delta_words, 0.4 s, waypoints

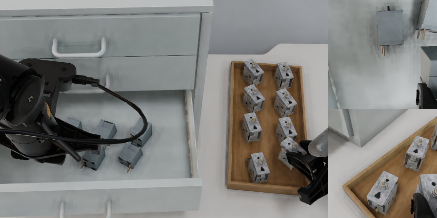R 223 688 429, -56 53 63, 75 1 66, 26. L -150 608 376, 3 97 23, 99 0 -15, 19. Camera 765, 1 80 60, 100 -1 0

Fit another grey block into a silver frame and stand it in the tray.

R left 31 up 77 near 9 tipaway 11 ccw 4 tipleft 2 close 26 L left 2 up 53 near 2 tipaway 5 cw 7 tipleft 3 close 19
